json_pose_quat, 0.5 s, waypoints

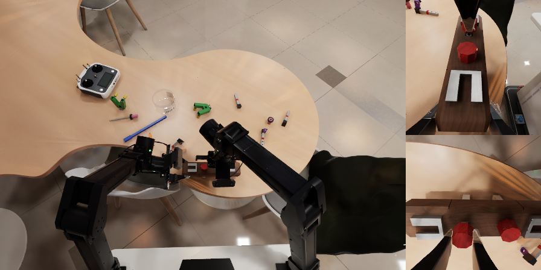R 346 -58 90, 2 3 -100, 5 100 4, 22. L 349 67 45, -2 -87 -50, -100 2 0, 52. Camera 48 6 877, 48 -1 -88, -3 -100 -1
{"right": {"position": [0.346, -0.058, 0.090], "rotation": [0.011, 0.027, 0.999, 0.018], "gripper": 0.022}, "left": {"position": [0.349, 0.067, 0.045], "rotation": [0.359, 0.607, -0.617, 0.350], "gripper": 0.052}}

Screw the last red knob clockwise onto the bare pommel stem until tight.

{"right": {"position": [0.346, -0.057, 0.088], "rotation": [0.002, 0.404, 0.915, 0.006], "gripper": 0.012}, "left": {"rotation": [0.359, 0.606, -0.617, 0.350], "gripper": 0.041}}
